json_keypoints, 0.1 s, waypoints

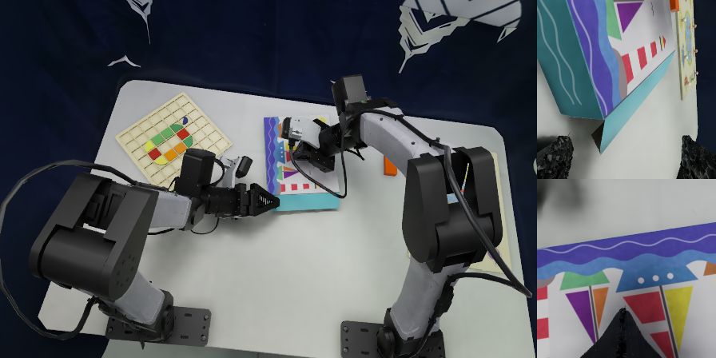R 374 -21 67, 3 61 -79, 100 -4 0, 0. L 262 37 45, 19 -87 -46, -17 -49 85, 69. Camera -13 22 793, 41 2 -91, 8 -100 1
{"right": {"points": [370.3, -95.0, 161.8, 363.9, -21.0, 67.1, 383.9, -21.9, 67.1]}, "left": {"points": [239.2, 141.3, 101.2, 254.5, 15.5, 83.5, 269.3, 59.5, 7.5]}}

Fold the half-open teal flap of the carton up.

{"right": {"points": [366.0, -99.3, 140.3, 360.1, -25.7, 45.2, 380.0, -26.9, 45.1]}, "left": {"points": [241.5, 123.5, 101.0, 255.7, -2.7, 83.6, 270.6, 41.9, 6.6]}}
